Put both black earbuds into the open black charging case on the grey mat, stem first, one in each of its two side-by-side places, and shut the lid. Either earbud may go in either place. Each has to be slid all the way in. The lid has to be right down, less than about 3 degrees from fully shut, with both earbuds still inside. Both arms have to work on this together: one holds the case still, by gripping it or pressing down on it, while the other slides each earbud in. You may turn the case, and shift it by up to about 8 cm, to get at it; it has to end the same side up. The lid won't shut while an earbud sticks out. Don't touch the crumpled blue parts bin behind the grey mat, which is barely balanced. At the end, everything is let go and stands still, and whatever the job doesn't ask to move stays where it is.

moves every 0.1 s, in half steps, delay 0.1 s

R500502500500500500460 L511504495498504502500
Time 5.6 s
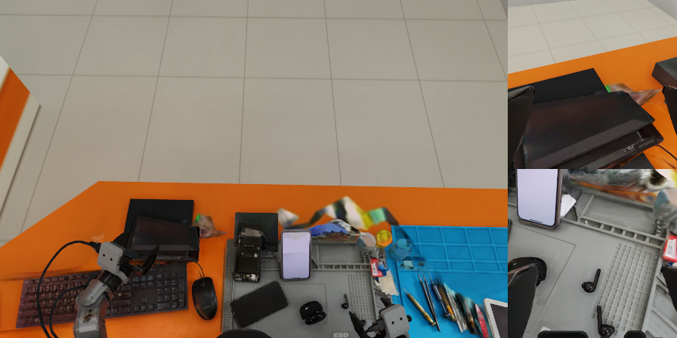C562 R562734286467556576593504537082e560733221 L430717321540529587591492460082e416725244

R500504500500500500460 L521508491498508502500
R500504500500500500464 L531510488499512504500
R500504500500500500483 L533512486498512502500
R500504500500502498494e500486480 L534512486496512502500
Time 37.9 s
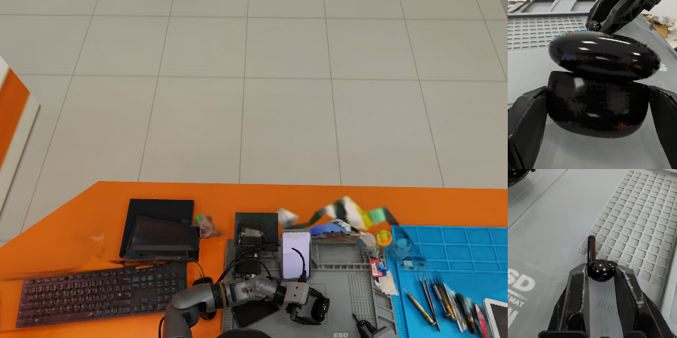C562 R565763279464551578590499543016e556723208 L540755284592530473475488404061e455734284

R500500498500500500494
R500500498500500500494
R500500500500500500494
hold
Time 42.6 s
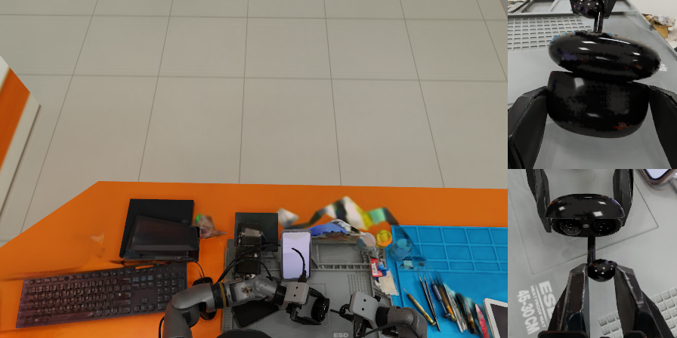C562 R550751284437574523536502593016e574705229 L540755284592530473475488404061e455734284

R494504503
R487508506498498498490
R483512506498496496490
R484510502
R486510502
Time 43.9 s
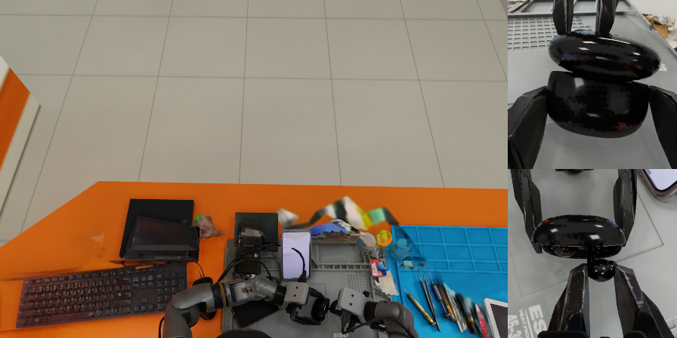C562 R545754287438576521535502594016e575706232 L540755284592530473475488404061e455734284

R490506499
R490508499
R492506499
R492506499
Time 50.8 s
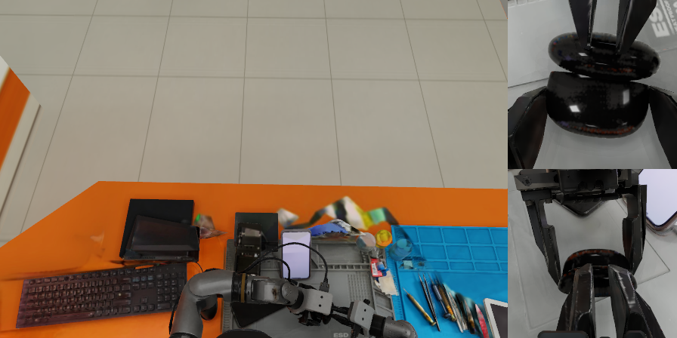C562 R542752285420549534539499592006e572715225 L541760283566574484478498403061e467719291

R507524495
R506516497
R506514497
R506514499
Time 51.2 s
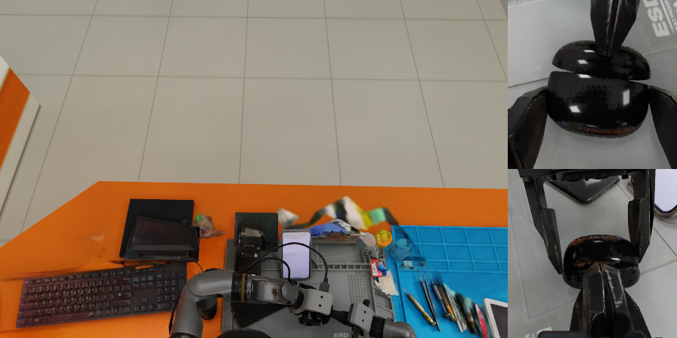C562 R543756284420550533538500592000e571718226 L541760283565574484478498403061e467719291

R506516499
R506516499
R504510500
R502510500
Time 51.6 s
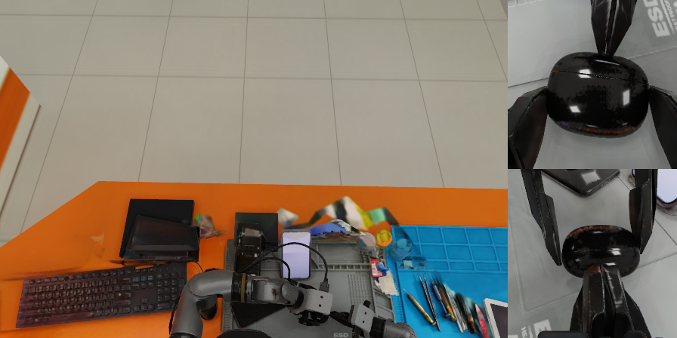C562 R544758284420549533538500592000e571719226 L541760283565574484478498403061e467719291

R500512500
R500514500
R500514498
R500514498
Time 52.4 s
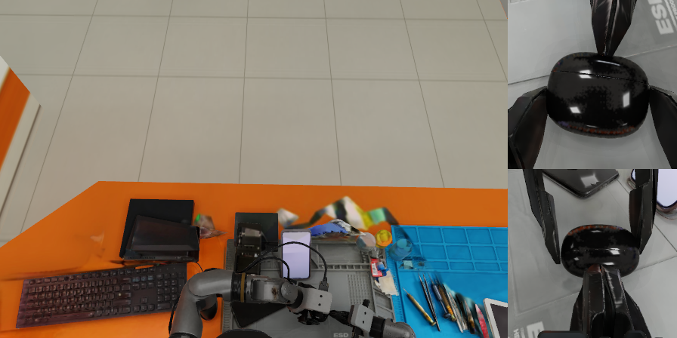C562 R543758284419548534537497593000e570721227 L541760284565574484478498402061e467719291

R513494492e508480499
R511496493
R504492501
R502494504
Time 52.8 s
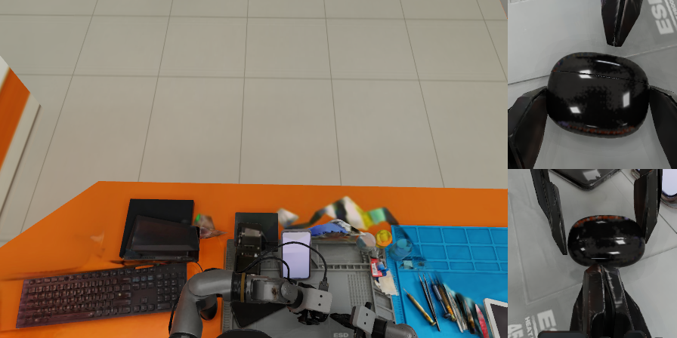C562 R545759283420550532538501593000e571718226 L541760284565574484478498402061e467719291

R502496504
R502496504
R502496504
hold
hold
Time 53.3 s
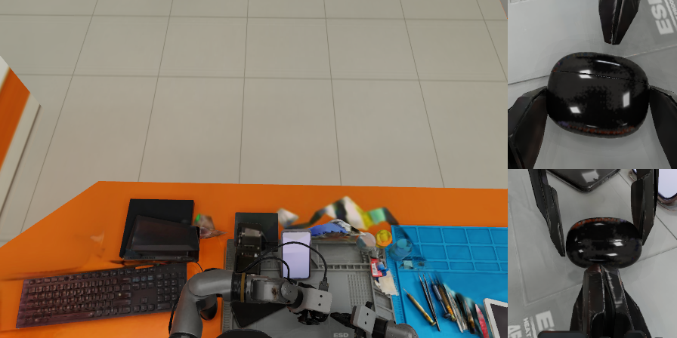C562 R545758283420550533538500592000e571718226 L541760284565574484478498402061e467719291

hold
hold
R508492497502500500540 L500500498500500500519
R515484494502500500540 L500500498500502500518
R515484494500500500533 L500498500500500500512
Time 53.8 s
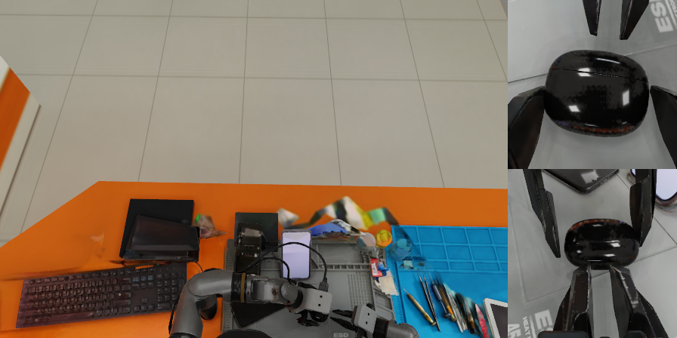C562 R546757283420549533538499593022e571718226 L540760284565575484478498402071e467719291

R515482494500500500513 L502494502
R517478494 L502494502
R514482496 L502494502
R516480496 L498488502
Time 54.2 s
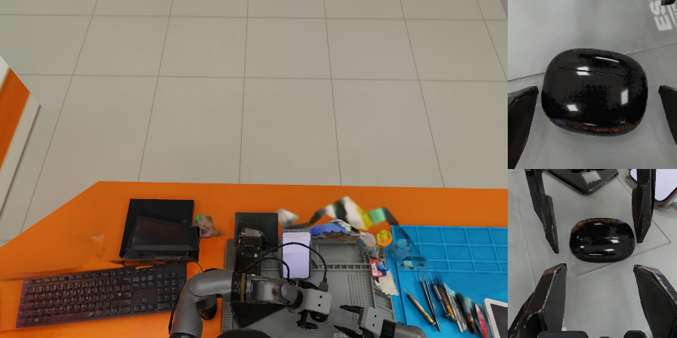C562 R548754281420550533538499593045e572715225 L540760284565575484478498402077e467719291

R519476494e508472503 L494482503
R519478494e508468503 L490476501
R516482498 L486474504
R510488499 L488474501
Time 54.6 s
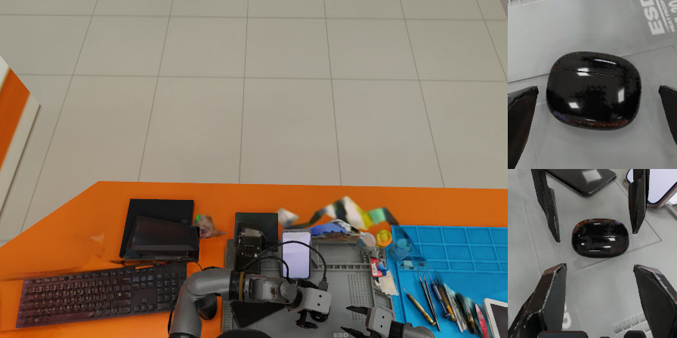C562 R551750280420551533537499593045e573711226 L540758284565574484478498403077e466718292

R510490497 L488476501
R510490497 L490478503
R508492497 L490480503
R508494499e505480505 L492482503
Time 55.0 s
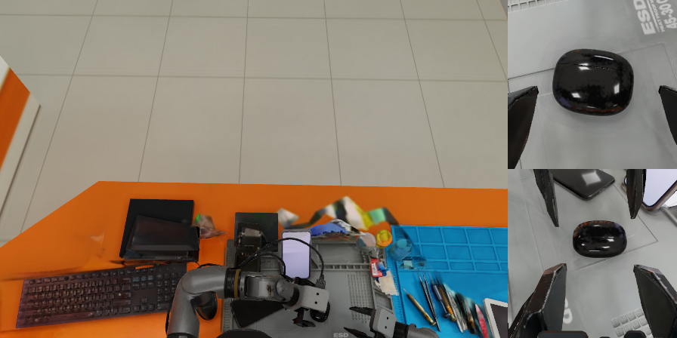C562 R553748280420549533538499593045e573710225 L538754284565574484478498403077e464716293

R506494499e505478507 L492484503
R506496499 L492484503
R504498500 L492486503
R504498500 L492486503
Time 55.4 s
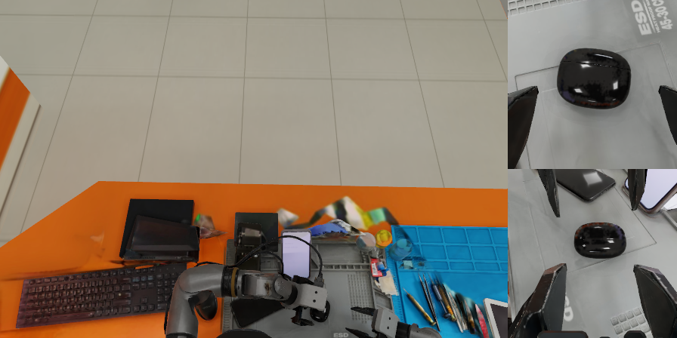C562 R554747280419549533537499593045e574707226 L536751285565574484478498402077e463714293

R504500498 L494488503
R504498498 L494490503
R506498499e503486508 L496490502
R506498499e503484508 L494490503
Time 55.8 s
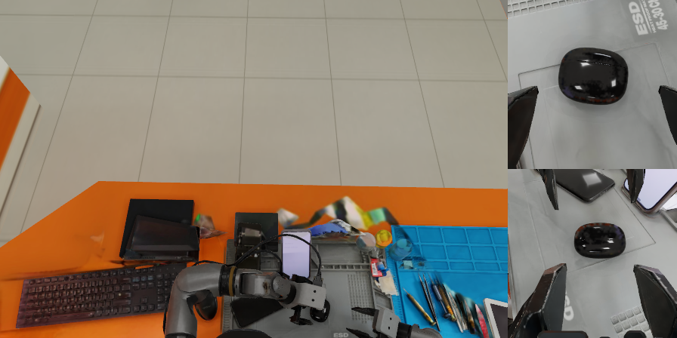C562 R554746279419549533537499593045e574706226 L535749285565574484478498402077e462713293

R504500500 L496490502
R504502500 L494492503
R504500500 L496492502
R504500498 L494490503
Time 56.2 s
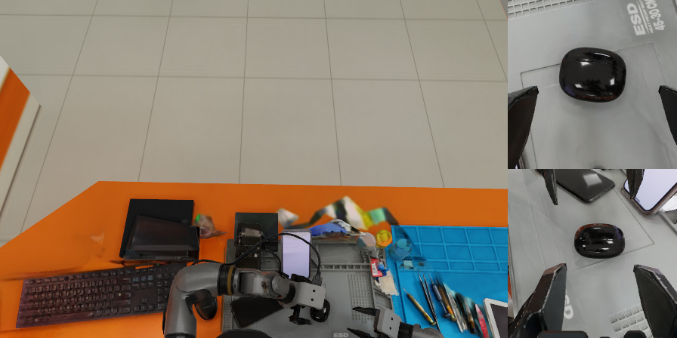C562 R554746279419549533537498593045e574704227 L535748285565574484478498403077e461712293

R504500498 L495490505
R504498500 L495490505
R504498500e503486510 L496490502
R504498500e503484510 L496492502
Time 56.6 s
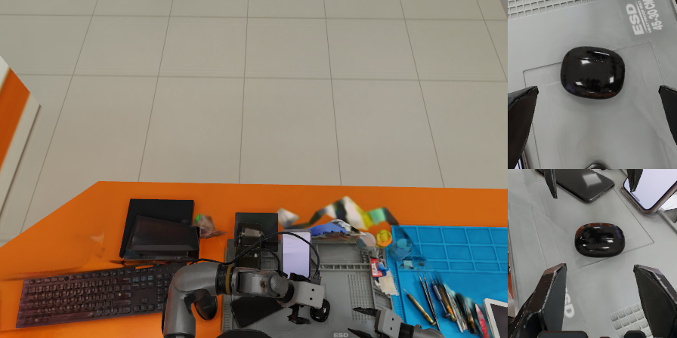C562 R555746279419549533537499593045e574704227 L534746285565574484478498403077e461711294

R504502500 L496494502
R504504500 L499496504
R504504500 L499498504
R504504500 L499498504
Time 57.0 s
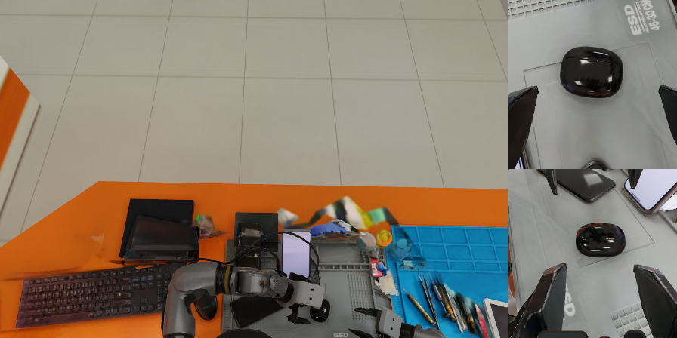C562 R555745279419549532536499593045e574702228 L534746285565574484478498403077e460711294

hold
hold
hold
hold
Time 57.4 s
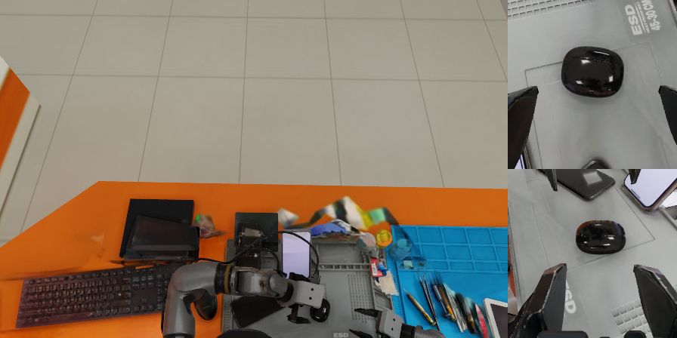C562 R555746278420550532537500593045e574702228 L533745285565574484478498403077e460711294

hold
hold
hold
hold
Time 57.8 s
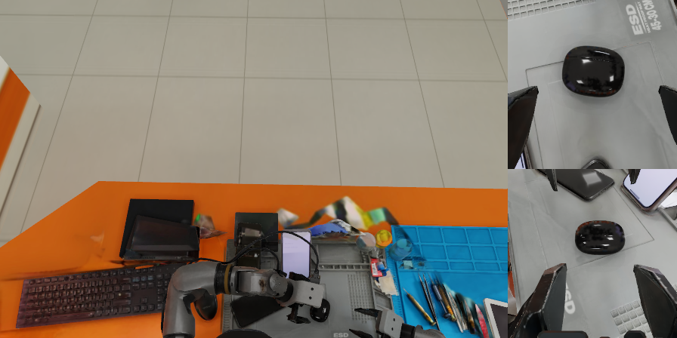C562 R555746279420550533537499593045e574702228 L533745285565574484478498402077e460711294

hold
hold
hold
hold
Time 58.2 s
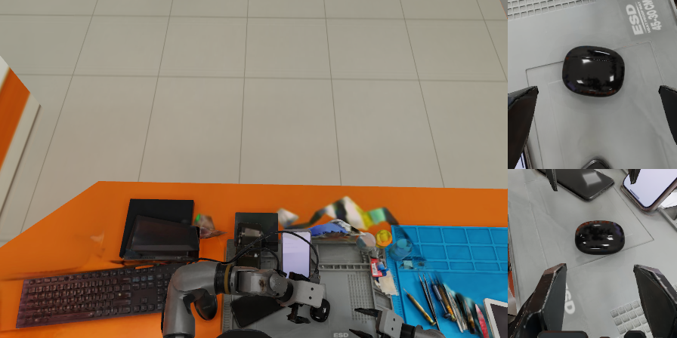C562 R555746279420549533537499593045e574702228 L533745285565574484478498402077e460711294

hold
hold
hold
hold
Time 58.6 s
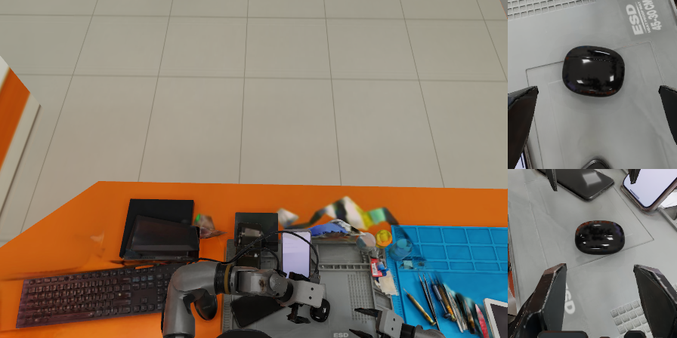C562 R555746279420549533537499593045e574702228 L533745285565574484478498402077e460711294

done
